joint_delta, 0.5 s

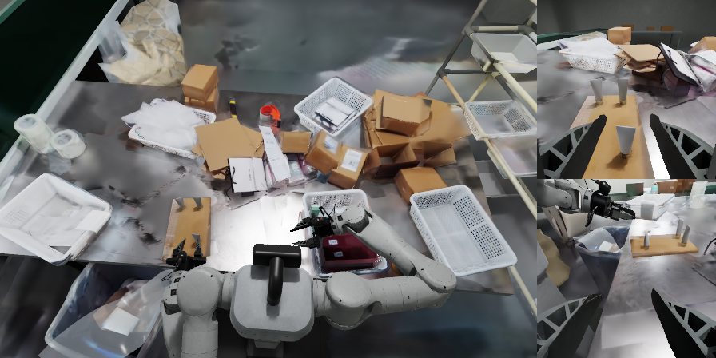R joints -24 -12 2 -114 53 3 57, 275 -78 205, -16 86 -48, 99 13 -11, 59. L joints -18 96 58 -141 -25 2 -19, 236 340 175, 94 10 -33, 11 -99 1, 54. Camera -164 21 1305, 54 2 -84, 7 -100 2

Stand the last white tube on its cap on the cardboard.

done
